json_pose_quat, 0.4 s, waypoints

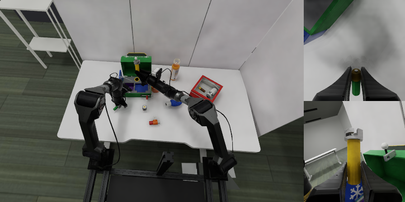R 456 151 209, 45 87 18, 86 -37 -36, 21. L 318 269 32, -9 7 -99, -61 -79 0, 14. Camera -136 40 961, 48 2 -88, 8 -100 2
{"right": {"position": [0.456, 0.151, 0.209], "rotation": [0.515, -0.601, -0.224, -0.569], "gripper": 0.021}, "left": {"position": [0.318, 0.269, 0.032], "rotation": [0.017, -0.945, 0.323, 0.052], "gripper": 0.014}}

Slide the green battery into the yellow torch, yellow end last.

{"right": {"position": [0.456, 0.151, 0.210], "rotation": [0.515, -0.601, -0.223, -0.569], "gripper": 0.000}, "left": {"position": [0.321, 0.264, 0.135], "rotation": [-0.015, -0.954, 0.298, -0.018], "gripper": 0.000}}
